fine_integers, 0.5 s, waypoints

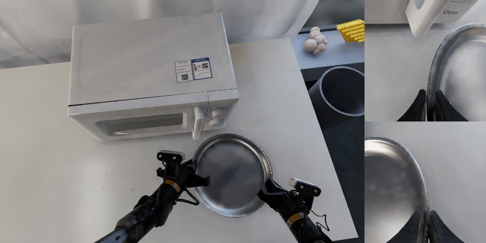R 235 -301 59, 72 8 -69, -31 -85 -43, 8. L 319 -71 58, 55 -52 -65, -31 -86 41, 8. Camera 200 -29 785, 34 -3 -94, -10 -100 0
23507,-30113,5872,-25631,6747,-10574,811,31938,-7097,5790,24567,-2126,8881,832

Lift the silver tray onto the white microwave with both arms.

21320,-28673,9560,-25509,8064,-10712,0,31604,-6516,9450,24244,-3122,8516,0
